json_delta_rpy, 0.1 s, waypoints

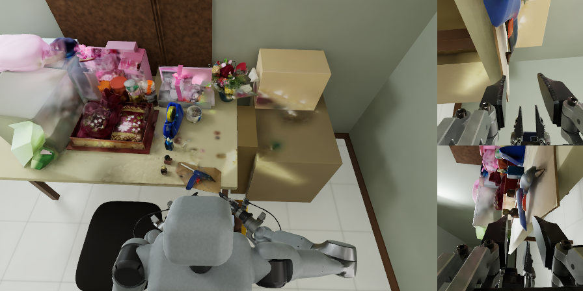R 395 -62 38, 68 74 -1, 7 -8 -99, 28. L 392 63 27, 77 -64 -1, 0 -1 100, 31. Camera -150 -35 1284, 56 -1 -83, 2 -100 2

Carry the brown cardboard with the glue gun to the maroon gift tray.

{"right": {"position": {"x": -1.1, "y": -2.7, "z": -22.4}, "rotation": {"roll": 4.2, "pitch": 3.8, "yaw": -4.2}, "grip": 0.29}, "left": {"position": {"x": 7.2, "y": -14.4, "z": -15.3}, "rotation": {"roll": 0.8, "pitch": -0.2, "yaw": -1.1}}}
